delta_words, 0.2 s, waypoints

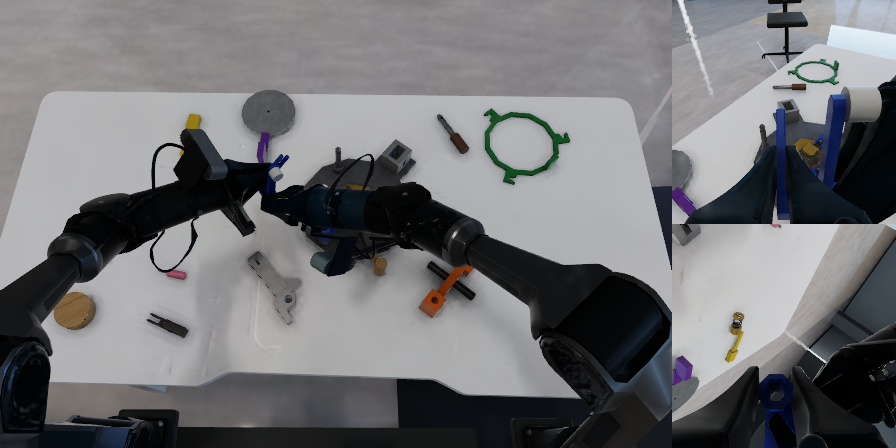R -99 676 325, -84 46 30, -54 -77 -35, 20. L -111 654 364, 78 35 51, 55 0 -84, 6. Camera 852, -1 92 40, 100 1 0

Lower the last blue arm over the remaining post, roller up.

R down 1 near 1 tipnear 1 close 20 L open 19
